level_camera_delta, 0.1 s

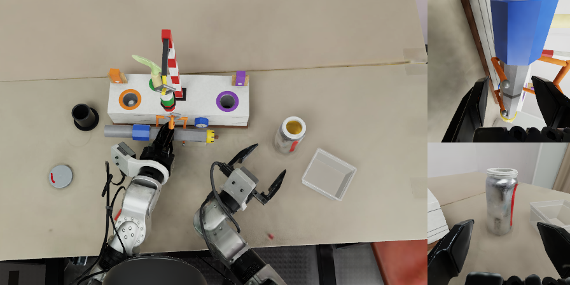R 109 857 222, 70 6 72, 72 1 -70, 73. L -90 852 278, 24 42 87, 12 -91 41, 49. Camera 924, 0 96 29, 100 0 0

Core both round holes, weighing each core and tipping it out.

R500500500500500500501 L501499502501499499460
